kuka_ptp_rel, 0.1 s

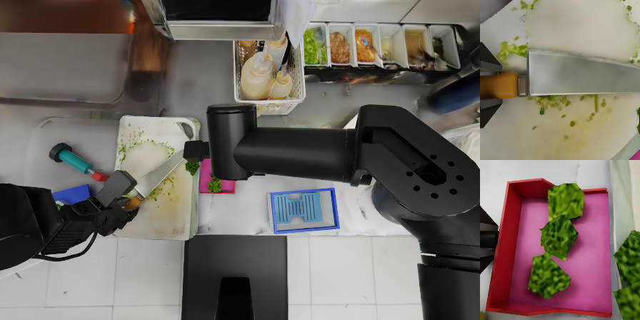R joints -82 -6 111 -85 -53 73 42, 352 -24 33, -26 -12 -96, 97 -2 -25, 18. L joints -59 82 -91 -131 87 58 23, 253 294 41, 13 -11 -99, -67 -75 -1, 29. Camera 293 -6 707, 14 -1 -99, 0 -100 1

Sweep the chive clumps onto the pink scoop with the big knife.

R: GRIP(0.0)
L: PTP_REL {A1 0.24, A2 0.22, A3 -0.12, A4 -0.39, A5 0.62, A6 -0.60, A7 1.21}
L: GRIP(18.5)
